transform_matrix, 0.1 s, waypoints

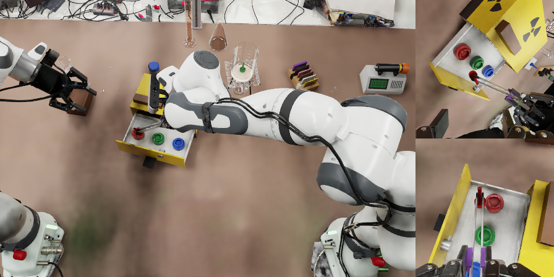R 341 104 204, -1 38 -93, 100 3 0, 22. L 371 341 272, -14 -75 -64, 54 -60 59, 65. Camera -198 -30 1184, 44 -1 -90, 2 -100 2
right matrix: -0.026 1.000 -0.013 0.341 0.925 0.029 0.379 0.104 0.379 -0.002 -0.925 0.204; gripper: 0.022
left matrix: 0.828 0.543 -0.138 0.371 0.269 -0.601 -0.753 0.341 -0.492 0.587 -0.643 0.272; gripper: 0.065

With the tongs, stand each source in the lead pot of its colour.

right matrix: -0.035 0.999 0.009 0.361 0.934 0.029 0.357 0.115 0.357 0.021 -0.934 0.192; gripper: 0.000
left matrix: 0.826 0.547 -0.136 0.371 0.270 -0.596 -0.756 0.341 -0.495 0.587 -0.640 0.272; gripper: 0.064
